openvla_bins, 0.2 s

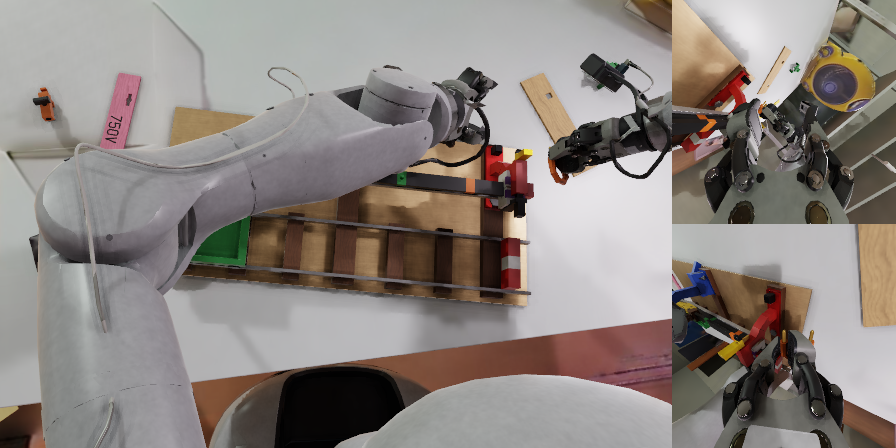R 349 -110 874, -62 15 77, 78 15 61, 10. L 209 -174 795, 60 -24 76, 24 -85 -46, 55. Camera 868, 14 -23 -96

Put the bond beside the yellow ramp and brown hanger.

119 116 126 110 103 165 0 132 126 133 128 128 128 117
